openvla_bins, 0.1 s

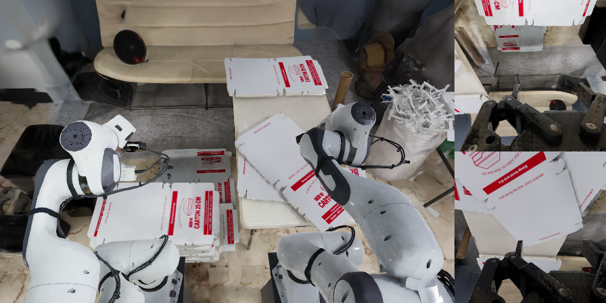R 324 -42 1008, -9 17 98, -99 12 -12, 88. L -349 -9 908, -5 7 100, -100 3 -6, 88. Camera 1152, 1 -57 -82

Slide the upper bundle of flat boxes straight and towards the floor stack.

129 125 140 125 127 124 255 128 128 128 128 128 128 255
